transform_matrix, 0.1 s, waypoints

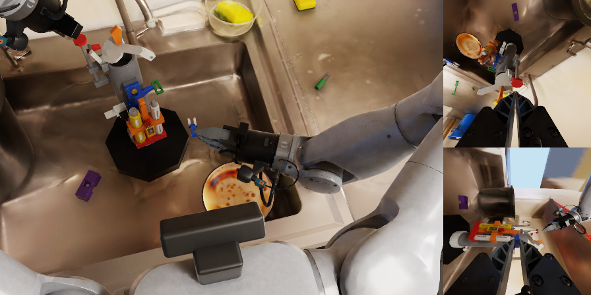R 349 -25 314, 45 89 3, -3 -2 100, 7. L 525 161 468, 29 -32 -90, 71 70 -1, 0. Camera -71 19 1115, 43 -9 -90, -21 -98 0
right matrix: -0.891 -0.026 0.453 0.349 0.453 -0.019 0.891 -0.025 -0.015 0.999 0.029 0.314; gripper: 0.007
left matrix: -0.637 0.714 0.291 0.525 0.640 0.700 -0.316 0.161 -0.430 -0.015 -0.903 0.468; gripper: 0.000

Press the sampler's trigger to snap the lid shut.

right matrix: -0.891 -0.026 0.453 0.349 0.454 -0.019 0.891 -0.025 -0.014 0.999 0.029 0.313; gripper: 0.000
left matrix: -0.641 0.708 0.298 0.527 0.642 0.707 -0.298 0.163 -0.421 0.000 -0.907 0.470
